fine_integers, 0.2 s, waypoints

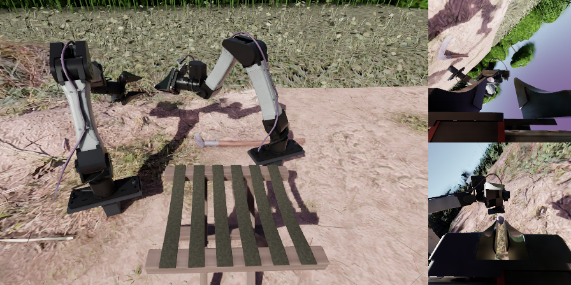R 417 64 248, 61 79 5, 61 -42 -68, 15. L 472 141 241, 28 -91 -30, 73 0 68, 69. Camera -545 139 623, 76 -27 -59, -33 -94 0
41725,6399,24846,-16337,-1425,-11642,1467,47240,14063,24138,16230,9710,-3229,6860

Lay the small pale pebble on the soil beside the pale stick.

41840,6483,26066,-15997,-1501,-11841,0,46364,13635,26027,16198,9051,-3101,6812
